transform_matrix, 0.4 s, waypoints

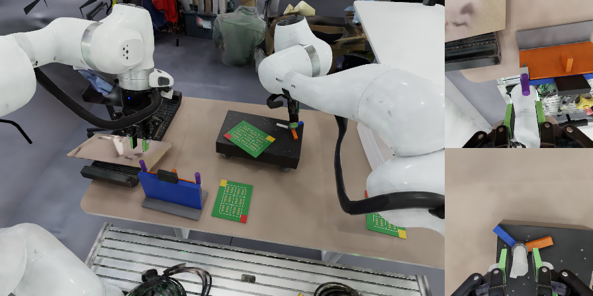R 613 -87 137, 0 -22 -98, -100 -2 1, 37. L 355 349 215, -34 3 -94, -10 -100 0, 32. Camera -113 37 798, 64 11 -76, 17 -99 0
right matrix: 0.018 -1.000 -0.003 0.613 -0.975 -0.017 -0.221 -0.087 0.221 0.007 -0.975 0.137; gripper: 0.037
left matrix: 0.935 -0.098 -0.342 0.355 -0.092 -0.995 0.034 0.349 -0.344 0.000 -0.939 0.215; gripper: 0.032

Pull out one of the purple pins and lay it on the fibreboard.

right matrix: 0.018 -1.000 -0.004 0.613 -0.977 -0.017 -0.213 -0.087 0.213 0.007 -0.977 0.138; gripper: 0.050
left matrix: 0.934 -0.098 -0.342 0.355 -0.093 -0.995 0.033 0.348 -0.344 0.001 -0.939 0.215
